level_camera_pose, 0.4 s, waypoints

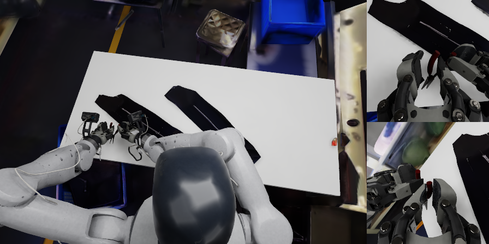R -301 1017 342, -84 19 51, 49 67 56, 9. L -344 1013 338, 23 65 72, 97 -19 -14, 21. Camera 1144, -1 94 34, 100 1 0
R425754336416519551549567556009 L414753335523565572597481486021

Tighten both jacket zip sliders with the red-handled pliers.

R424754338413528541550558565000 L411756334542556572589459480022
